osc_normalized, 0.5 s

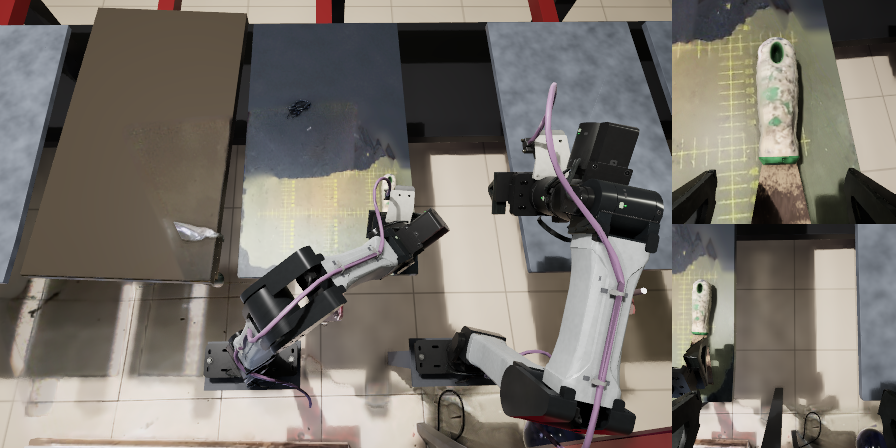R 275 -276 315, 49 0 -87, 0 -100 0, 90. L 316 -93 72, 68 -7 -73, -9 -100 0, 68. Camera 5 59 940, 32 -2 -95, -2 -100 2

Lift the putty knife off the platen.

[0.000, 0.000, 0.000, 0.000, 0.000, 0.000, -1.00, -0.002, 0.000, 0.000, -0.004, -0.003, 0.002, -0.51]
